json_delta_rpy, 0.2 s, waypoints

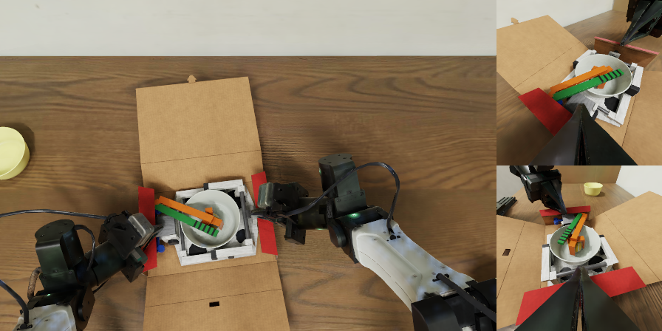R 343 -13 84, 11 87 -48, 99 -11 3, 0. L 312 180 71, 60 -64 -48, -73 -68 -1, 0. Camera 151 3 818, 37 0 -93, 1 -100 0

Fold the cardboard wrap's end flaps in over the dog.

{"right": {"position": {"x": -4.6, "y": -12.8, "z": -31.8}, "rotation": {"roll": -3.3, "pitch": 4.2, "yaw": -2.6}}, "left": {"position": {"x": -4.8, "y": 7.5, "z": -18.3}, "rotation": {"roll": 1.4, "pitch": 4.3, "yaw": 3.0}}}
